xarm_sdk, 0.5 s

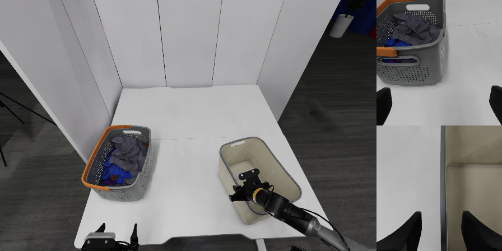R 257 -163 231, 63 18 -76, 28 -96 0, 43. L 110 294 273, 89 -4 -46, -6 -100 -4, 100. Camera -73 72 968, 68 -3 -73, -5 -100 0
right.set_servo_cartesian([257.3, -162.6, 230.9, 179.7, -40.8, 16.7])
right.set_gripper_position(364)
left.set_servo_cartesian([109.7, 294.5, 273.1, -174.5, -62.7, -8.5])
left.set_gripper_position(850)

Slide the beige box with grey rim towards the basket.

right.set_servo_cartesian([268.6, -161.3, 190.9, 179.4, -38.8, 16.9])
right.set_gripper_position(0)
